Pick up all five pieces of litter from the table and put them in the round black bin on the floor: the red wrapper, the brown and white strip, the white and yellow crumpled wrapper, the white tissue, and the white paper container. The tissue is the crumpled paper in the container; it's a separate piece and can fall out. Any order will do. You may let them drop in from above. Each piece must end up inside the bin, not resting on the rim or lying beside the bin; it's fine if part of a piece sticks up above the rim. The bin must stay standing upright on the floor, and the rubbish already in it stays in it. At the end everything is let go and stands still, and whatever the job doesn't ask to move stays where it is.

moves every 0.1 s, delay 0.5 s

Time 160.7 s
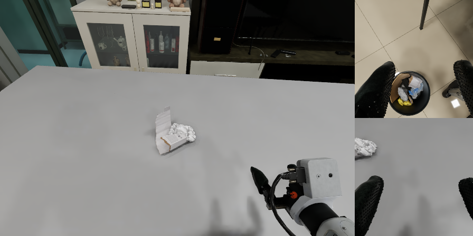C544 R556585295491535593600500510077e562581213 L395602222448573544561495579058e457559189

L526473578509524503500
L528475577509525503500
L530477575509525503500
L535481572508526502500
L540484571507527501500
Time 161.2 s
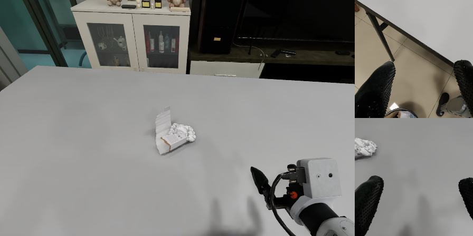C544 R556585295491535593600500510077e562581213 L402587257464559573587494548058e448559195

L549490567505528501500
L554495563504528501500
L562503556501528500500
L566507551500529500500
L571513543498529500500
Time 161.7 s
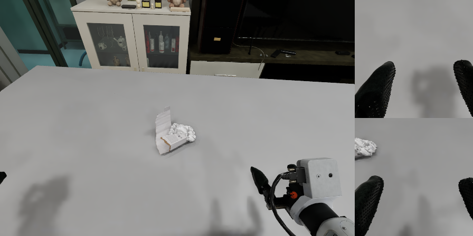C544 R556585295491535593600500510077e562581213 L416576291494547588600496509058e436559212

L574515539497528501500
L575518534496527501500
L575519533496527501500
L564517528497524502500
L554513524498520502500
